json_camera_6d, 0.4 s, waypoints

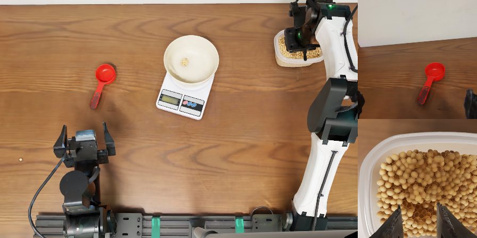R 360 -231 933, 6 4 100, 99 -12 -5, 27. L -239 25 761, -17 -88 44, 98 -9 20, 90. Camera 905, -1 -32 -95
{"right": {"position": [0.360, -0.231, 0.933], "rotation": [-0.113, -0.993, 0.043, 0.992, -0.116, -0.053], "gripper": 0.027}, "left": {"position": [-0.239, 0.025, 0.761], "rotation": [0.139, -0.460, -0.877, 0.975, -0.089, 0.202], "gripper": 0.090}}

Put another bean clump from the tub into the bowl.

{"right": {"position": [0.361, -0.227, 0.952], "rotation": [-0.116, -0.992, 0.045, 0.992, -0.119, -0.049], "gripper": 0.028}, "left": {"position": [-0.239, 0.025, 0.760], "rotation": [0.139, -0.459, -0.877, 0.975, -0.089, 0.201], "gripper": 0.090}}
